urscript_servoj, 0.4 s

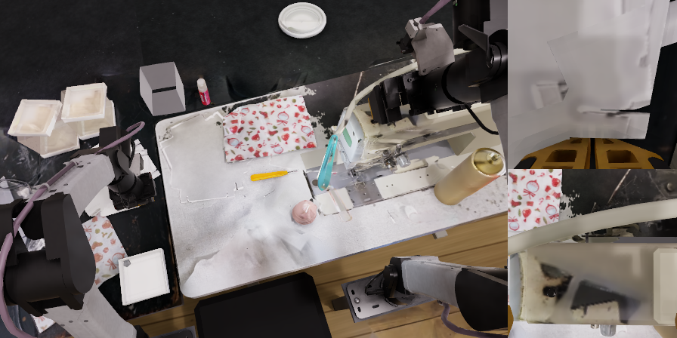R joints -13 77 97 -83 -6 -11, 278 -315 301, 47 0 -88, 1 -100 0, 94. L joints -5 115 71 -44 0 -8, 358 239 -11, 4 1 -100, 5 -100 -1, 1. Camera 5 -2 780, 41 -5 -91, -25 -97 -5
servoj([-0.2200, 1.3491, 1.6993, -1.4441, -0.0981, -0.1997]) # right
rq_move(0) # right
servoj([-0.0919, 1.9994, 1.2399, -0.7711, -0.0025, -0.1432]) # left
rq_move(252) # left

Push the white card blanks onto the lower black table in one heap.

servoj([-0.0866, 1.9786, 1.3078, -0.8566, -0.0049, -0.1261]) # left
rq_move(143) # left
